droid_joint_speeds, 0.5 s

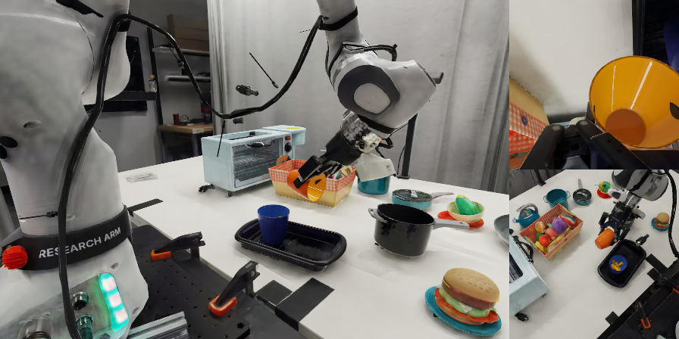R joints -44 28 29 -123 31 123 -126, 496 5 130, -12 68 -72, -99 -1 15, 71. Camera -58 -401 351, 66 71 -26, 73 -69 -3

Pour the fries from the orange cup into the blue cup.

[0.14, 0.26, -0.10, 0.39, -0.40, -0.02, -0.09, 0.65]
